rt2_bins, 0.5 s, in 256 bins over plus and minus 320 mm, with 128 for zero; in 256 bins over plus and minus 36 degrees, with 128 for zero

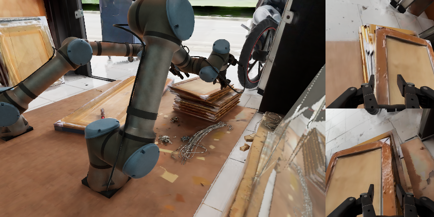R 728 -503 198, 62 14 -77, -22 -91 -34, 49. L 791 -263 197, 38 -49 -78, -24 -87 43, 49. Camera -442 -845 575, 78 47 -41, 52 -85 0

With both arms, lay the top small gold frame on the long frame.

0 130 128 123 128 129 128 109 130 127 122 128 128 128 111
